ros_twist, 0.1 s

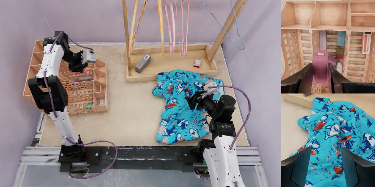R 253 -248 184, 86 45 -25, 46 -89 -1, 53. L 434 323 154, 22 -42 -88, -97 -13 -18, 25. Camera -159 6 953, 48 0 -88, 0 -100 0

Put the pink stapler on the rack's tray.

right_twist: {linear: {x: 0.000, y: 0.000, z: 0.000}, angular: {x: 0.00, y: 0.00, z: 0.00}}
right_gripper: {position: 0.054}
left_twist: {linear: {x: 0.006, y: -0.005, z: 0.013}, angular: {x: -0.02, y: -0.05, z: -0.01}}
left_gripper: {position: 0.019}
